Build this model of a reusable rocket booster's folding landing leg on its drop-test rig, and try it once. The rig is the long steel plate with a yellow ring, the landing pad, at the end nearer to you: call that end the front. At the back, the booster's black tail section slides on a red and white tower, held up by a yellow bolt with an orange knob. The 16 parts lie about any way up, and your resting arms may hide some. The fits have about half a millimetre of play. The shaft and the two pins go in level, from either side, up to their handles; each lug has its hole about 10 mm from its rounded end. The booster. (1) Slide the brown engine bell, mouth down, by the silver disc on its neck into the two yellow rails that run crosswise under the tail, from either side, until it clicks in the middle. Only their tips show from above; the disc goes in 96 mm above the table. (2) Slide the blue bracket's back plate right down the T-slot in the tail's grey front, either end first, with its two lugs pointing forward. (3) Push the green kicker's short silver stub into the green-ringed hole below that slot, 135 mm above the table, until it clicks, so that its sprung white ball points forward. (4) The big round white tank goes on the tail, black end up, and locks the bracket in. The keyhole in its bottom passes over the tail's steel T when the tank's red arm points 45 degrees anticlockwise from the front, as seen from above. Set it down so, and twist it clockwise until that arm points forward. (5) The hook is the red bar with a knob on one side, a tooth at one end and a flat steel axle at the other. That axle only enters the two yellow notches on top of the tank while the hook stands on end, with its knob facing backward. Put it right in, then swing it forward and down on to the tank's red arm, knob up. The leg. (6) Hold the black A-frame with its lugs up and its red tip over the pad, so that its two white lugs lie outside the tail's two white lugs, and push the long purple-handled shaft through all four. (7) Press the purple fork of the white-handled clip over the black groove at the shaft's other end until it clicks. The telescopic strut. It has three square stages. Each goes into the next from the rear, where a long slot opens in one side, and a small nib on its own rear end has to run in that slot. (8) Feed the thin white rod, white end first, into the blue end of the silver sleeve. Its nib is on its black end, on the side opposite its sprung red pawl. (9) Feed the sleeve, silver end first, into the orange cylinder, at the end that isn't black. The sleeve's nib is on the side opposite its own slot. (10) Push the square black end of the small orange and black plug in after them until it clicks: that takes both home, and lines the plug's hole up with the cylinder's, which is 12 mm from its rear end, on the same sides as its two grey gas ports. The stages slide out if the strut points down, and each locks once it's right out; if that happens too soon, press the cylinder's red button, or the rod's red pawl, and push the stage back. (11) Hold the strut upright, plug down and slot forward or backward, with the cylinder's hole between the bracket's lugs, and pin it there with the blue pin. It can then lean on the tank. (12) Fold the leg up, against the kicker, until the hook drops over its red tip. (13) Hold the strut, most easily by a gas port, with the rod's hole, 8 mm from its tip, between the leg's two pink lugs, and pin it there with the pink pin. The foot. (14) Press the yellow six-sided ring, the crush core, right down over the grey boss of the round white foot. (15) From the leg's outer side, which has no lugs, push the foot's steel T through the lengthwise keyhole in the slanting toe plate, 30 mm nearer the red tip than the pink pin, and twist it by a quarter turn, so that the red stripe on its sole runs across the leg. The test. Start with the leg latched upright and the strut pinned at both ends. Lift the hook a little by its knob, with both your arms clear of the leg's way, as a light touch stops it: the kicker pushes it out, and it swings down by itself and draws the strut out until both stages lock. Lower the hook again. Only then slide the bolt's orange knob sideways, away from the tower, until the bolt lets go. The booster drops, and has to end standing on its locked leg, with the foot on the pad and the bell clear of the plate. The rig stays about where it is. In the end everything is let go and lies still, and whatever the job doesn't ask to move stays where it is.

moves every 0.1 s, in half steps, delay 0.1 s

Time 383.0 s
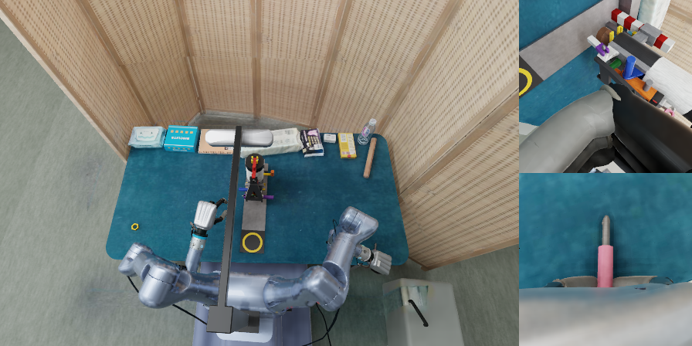C562 R627827315510591540595503469014e575719325 L465776355571552547506429570030e394749302

hold
R498474498 L501498504486506498500
R498448498500498502490 L502498510473514495500
R497448517513486506490 L504492511468516489500
R489464530522476510490 L504492511466514492500
R472472537519470513490 L504492511466512490500
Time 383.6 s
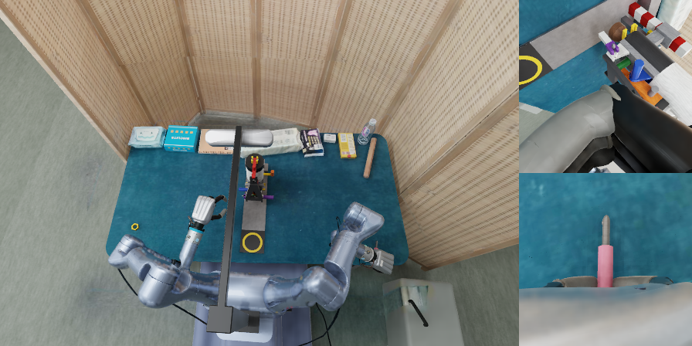C562 R626820317505588546596508475014e577712325 L464777358576557531509444582030e388740307

R468468546516468511490e500464502 L504490511465510488500
R463466553514468508490e493466505 L502492510470508491500
R461468554509470506490 L504490510472506491500
R468474546509478506490 L503494508478502492500
